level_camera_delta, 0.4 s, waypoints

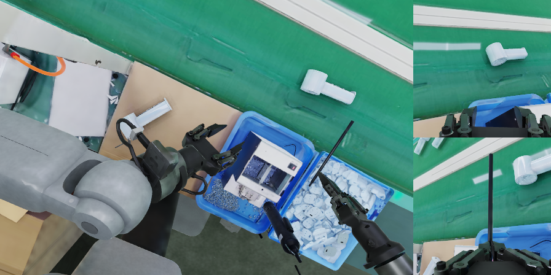R 267 545 -184, -40 67 63, 70 66 -27, 5. L 62 531 -89, 64 74 20, 67 -41 -62, 54. Camera 760, 1 98 -17, 100 -1 0

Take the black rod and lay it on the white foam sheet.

R440489531505499508495 L554476499483489487500
